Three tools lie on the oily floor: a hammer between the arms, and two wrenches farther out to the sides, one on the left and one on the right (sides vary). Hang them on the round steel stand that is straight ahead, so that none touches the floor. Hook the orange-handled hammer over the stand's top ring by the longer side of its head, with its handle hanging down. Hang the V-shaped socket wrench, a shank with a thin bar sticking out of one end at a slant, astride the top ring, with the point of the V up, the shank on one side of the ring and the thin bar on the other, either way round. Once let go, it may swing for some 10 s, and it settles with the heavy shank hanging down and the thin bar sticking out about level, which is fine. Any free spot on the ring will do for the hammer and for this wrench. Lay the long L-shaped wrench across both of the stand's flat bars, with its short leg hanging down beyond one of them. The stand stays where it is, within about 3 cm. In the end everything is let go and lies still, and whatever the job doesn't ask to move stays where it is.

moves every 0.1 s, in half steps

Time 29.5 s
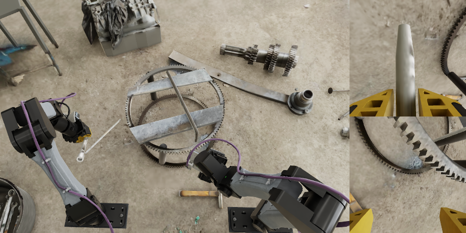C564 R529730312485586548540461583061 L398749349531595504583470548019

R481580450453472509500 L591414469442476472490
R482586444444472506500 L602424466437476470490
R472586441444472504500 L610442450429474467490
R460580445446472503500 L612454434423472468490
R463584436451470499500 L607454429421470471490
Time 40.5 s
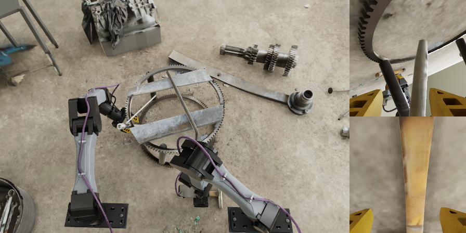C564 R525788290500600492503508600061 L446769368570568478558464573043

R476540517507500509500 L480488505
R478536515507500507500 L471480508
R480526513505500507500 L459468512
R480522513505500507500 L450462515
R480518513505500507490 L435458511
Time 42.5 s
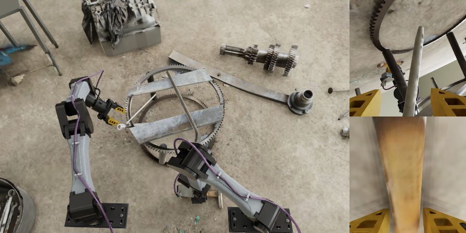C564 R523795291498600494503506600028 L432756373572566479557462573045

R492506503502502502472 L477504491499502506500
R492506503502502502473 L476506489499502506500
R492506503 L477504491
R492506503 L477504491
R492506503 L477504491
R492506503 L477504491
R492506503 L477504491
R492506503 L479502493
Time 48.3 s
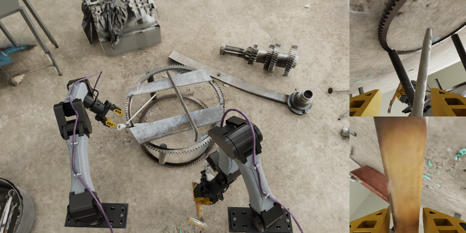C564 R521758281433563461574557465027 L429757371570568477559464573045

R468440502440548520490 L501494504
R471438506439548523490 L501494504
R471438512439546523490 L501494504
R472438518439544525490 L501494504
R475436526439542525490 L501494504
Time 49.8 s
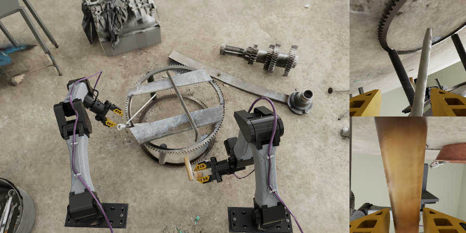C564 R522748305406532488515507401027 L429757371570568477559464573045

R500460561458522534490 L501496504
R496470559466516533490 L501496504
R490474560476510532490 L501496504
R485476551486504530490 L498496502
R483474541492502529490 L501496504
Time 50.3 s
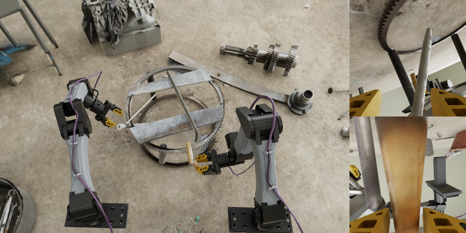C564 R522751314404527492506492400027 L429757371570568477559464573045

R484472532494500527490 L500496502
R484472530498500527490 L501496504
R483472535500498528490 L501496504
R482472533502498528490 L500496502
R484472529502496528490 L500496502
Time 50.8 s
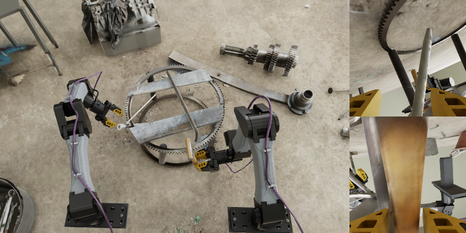C564 R521755319404527494503489401027 L429757371570568477559464573045

R483472523504496526490 L498496502
R484476516504494526490 L500496502
R486480514502496526490 L500496502
R488486516503496520490 L501496504
R492488515502498514490 L500496502
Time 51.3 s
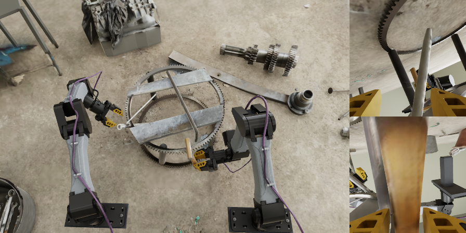C564 R520757320403523493505490401027 L429757371570568477559464573045

R494494515499500510490 L501496504
R494492513499500508490 L501496504
R496498513497500505490 L498496502
R497504510494502501490 L501496504
R497510510494502499490 L500496502
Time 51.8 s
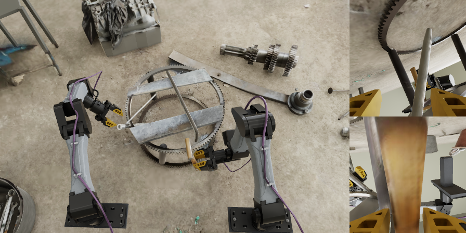C564 R520757320403522493505491401027 L429757371570568477559464573045

R499516510494502497490 L500496502
R499514510491502495490 L500496502
R499514510491504495490 L500496502
R499514508491504493490 L500496502
R501514508491504493490 L499496504
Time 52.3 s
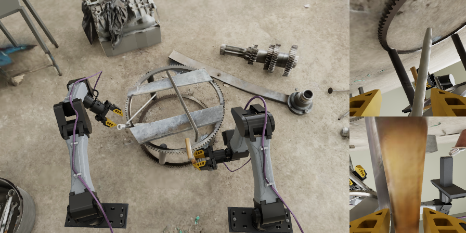C564 R520757320403522493506493400027 L429757371570568477559464573045

R501514508489504493490 L499498504
R501514506489504493490 L499498504
R501514506489504493490 L499498504
R501514506489504493490 L499498504
R501514506489504493490 L499498504
R501514506489504493490 L501498504
R501512506489504493490
R501512506489504493490 L499498504
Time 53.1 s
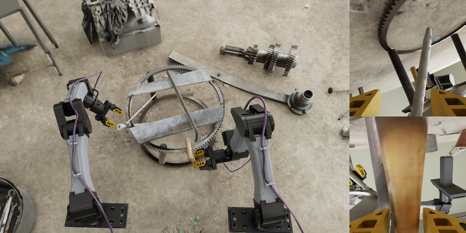C564 R519757320402521493506493400027 L429757371570568477559464573045

R501512506489504493490 L499498504
R501512506489502493490 L499498504
R501512506489502491490 L499498504
R501512506489502491490
R501512506489504491490 L499498504
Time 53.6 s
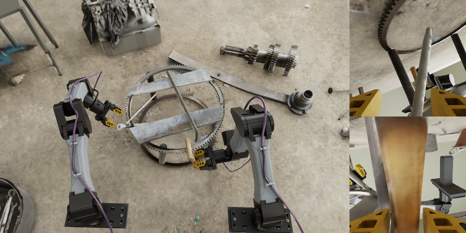C564 R519757320402521493506493400027 L429757371570568477559464573045

R501512506489504491490 L499498504
R501512506489504491490 L499498504
R503512506489504491490
R503512506489504491490 L501498504
R501512506489504491490
R501512506489502491490 L499498504
R501512506489504491490
R503512506489504491490 L499498504
R501508504493502495514 L499498504
R500504502495502497500 L499498504
R500502502498500498514 L499498504
R500494498505498503500
R499492496505498505507
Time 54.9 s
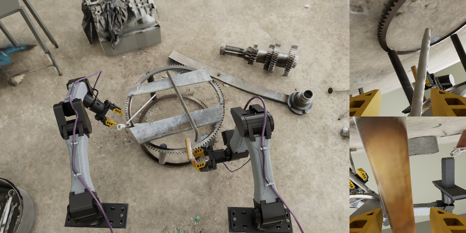C564 R519758321403523493504491401043 L429756372570568478559464572045

R499492496505498505506
R499492496505498505500
R499492496505498505500
R499492496505498505500
R499492496505498505500
R514490498505504505500
R526486500505508505500
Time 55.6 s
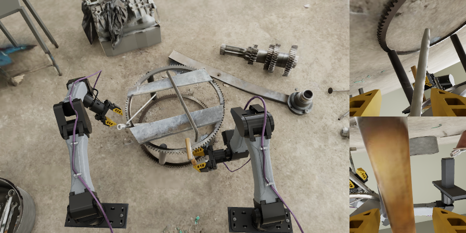C564 R520758321403523494504492400047 L429756372570568478559463572045

R543484506505516505500
R554480509503520506500
R557470506503524504500
R553464503505522503500
R545458502506518503500
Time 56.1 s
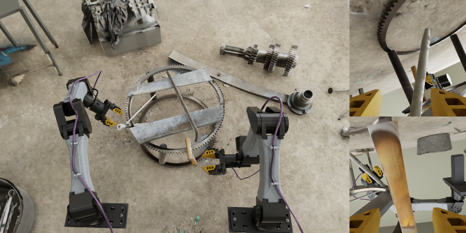C564 R531757319403523509488488401047 L429756372570568478559463572045

R536456513512514502500
R530458516514512502500
R525464509510510501500
R521468503506510501500
R517470506506508501500
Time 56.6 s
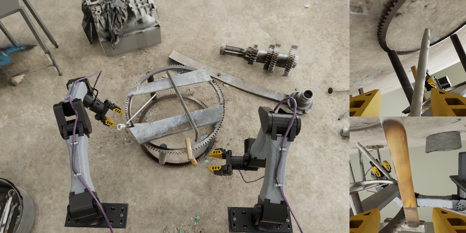C564 R536754318404523517480490403047 L429756372570568478559463572045

R517472510508508501500
R518472516510508499500
R520472515510508499500
R514474514510504499500
R510480515510502499500
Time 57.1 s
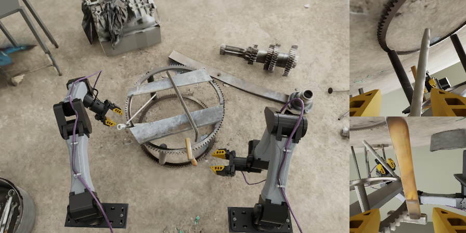C564 R539752318405523522476491403047 L429756372570568478559463572045

R505482509508500499500
R503484510
R504484512
R504484512
R504484512
R504484512
R504484512
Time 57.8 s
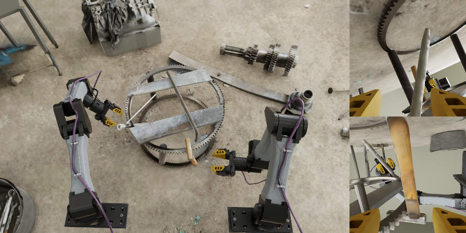C564 R539752318405523522476492403047 L429756372570568478559464572045

R504484512
R503486510
R503490504
R502496498
R501498496
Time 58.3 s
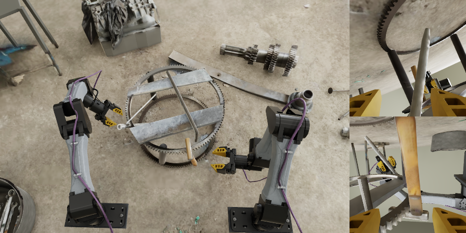C564 R540750320405523523476495403047 L429756372570568478559464572045

hold
hold
hold
hold
hold
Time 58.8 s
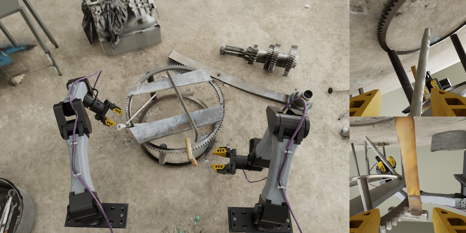C564 R540750319405523522476494403047 L429756372570568478559464572045

done
